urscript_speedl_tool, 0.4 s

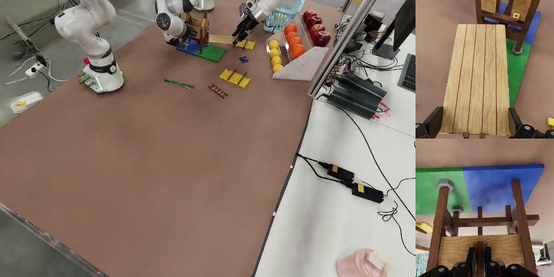R -52 726 1271, 32 56 76, -92 -1 39, 13. L 204 745 1258, -58 82 2, 3 0 100, 79. Camera 862, 5 82 58, 100 -6 0

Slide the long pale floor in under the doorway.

speedl(in_tool([0.000, 0.000, 0.000, 0.00, 0.00, 0.00]), a=5) # right
rq_move(216) # right
speedl(in_tool([0.014, 0.009, 0.011, 0.00, -0.01, 0.01]), a=5) # left
rq_move(63) # left
